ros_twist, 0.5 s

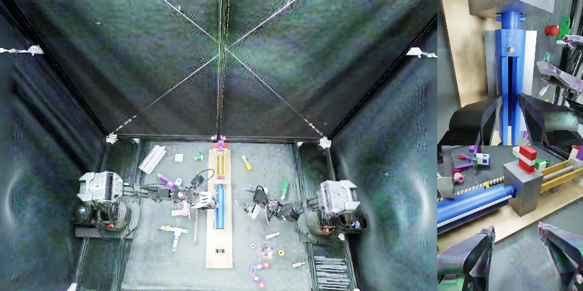R 96 -112 89, 44 82 -36, 89 -47 1, 50. L 46 13 80, 0 -71 -70, 2 -70 71, 21. Camera -208 17 1216, 45 -1 -89, 2 -100 2

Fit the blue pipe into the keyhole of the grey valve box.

right_twist: {linear: {x: 0.000, y: -0.001, z: -0.001}, angular: {x: 0.00, y: 0.00, z: 0.00}}
right_gripper: {position: 0.051}
left_twist: {linear: {x: 0.006, y: 0.000, z: 0.000}, angular: {x: 0.00, y: 0.00, z: 0.00}}
left_gripper: {position: 0.000}
